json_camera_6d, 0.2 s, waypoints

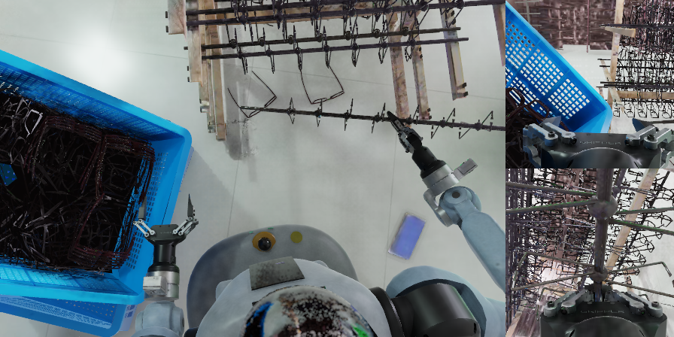R 373 -146 1082, -52 -81 26, 28 12 95, 9. L -207 63 969, -4 -91 41, 100 -4 0, 104. Camera 1525, 0 -16 -99
{"right": {"position": [0.373, -0.146, 1.082], "rotation": [0.808, -0.567, -0.161, 0.276, 0.123, 0.953], "gripper": 0.009}, "left": {"position": [-0.207, 0.063, 0.969], "rotation": [-0.014, -0.413, -0.910, 0.999, -0.041, 0.003], "gripper": 0.104}}

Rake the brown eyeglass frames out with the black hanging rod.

{"right": {"position": [0.365, -0.152, 1.079], "rotation": [0.766, -0.558, -0.318, 0.425, 0.069, 0.902], "gripper": 0.000}, "left": {"position": [-0.207, 0.063, 0.969], "rotation": [-0.014, -0.413, -0.910, 0.999, -0.041, 0.003], "gripper": 0.104}}
